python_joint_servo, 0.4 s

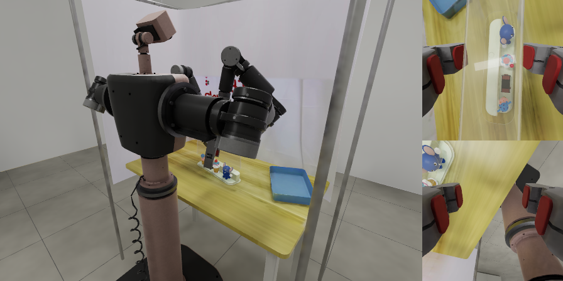R joints -24 106 -148 117 83 -124 8, 201 -124 191, -9 14 -99, -91 -41 2, 106. L joints -146 -110 135 -86 -45 106 29, 407 3 173, 6 -47 -88, -96 20 -18, 75. Camera -414 -637 572, 72 61 -34, 64 -76 0
right.servo_j([-0.416, 1.849, -2.577, 2.044, 1.451, -2.169, 0.134])
right.gripper.move(0.106)
left.servo_j([-2.554, -1.920, 2.352, -1.507, -0.777, 1.844, 0.510])
left.gripper.move(0.075)

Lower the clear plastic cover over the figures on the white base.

left.servo_j([-2.517, -1.878, 2.402, -1.514, -0.787, 1.786, 0.516])
left.gripper.move(0.073)
